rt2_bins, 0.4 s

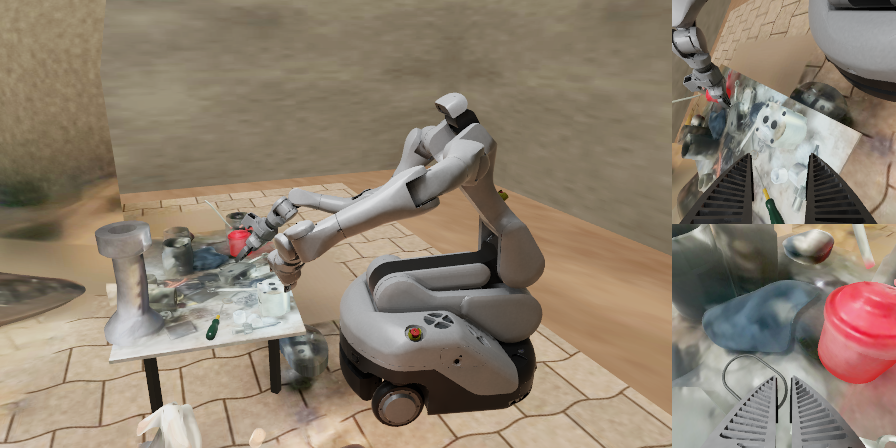R 714 -415 21, 58 -34 -74, -51 -86 0, 15. L 544 144 193, 13 -73 -67, -52 52 -67, 65. Base. Camera 532 1506 863, -11 -93 -34, -99 11 0

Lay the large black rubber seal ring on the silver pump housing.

0 129 128 125 128 128 128 222 128 128 128 128 128 128 115 128 128 128
